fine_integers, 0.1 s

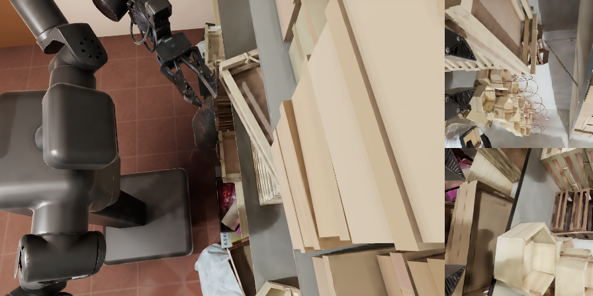R 271 -433 56, 75 32 -57, 38 -92 -1, 103. L 319 96 372, 50 -83 -24, -86 -51 -1, 37. Camera 323 -239 950, 3 33 -94, 99 -10 0
27058,-43300,5612,-25806,-5029,-13365,10300,31922,9595,37250,18162,-10383,14244,3705

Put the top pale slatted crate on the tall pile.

27058,-43300,5612,-25806,-5029,-13364,10300,31936,9126,36924,18000,-10128,14450,3824
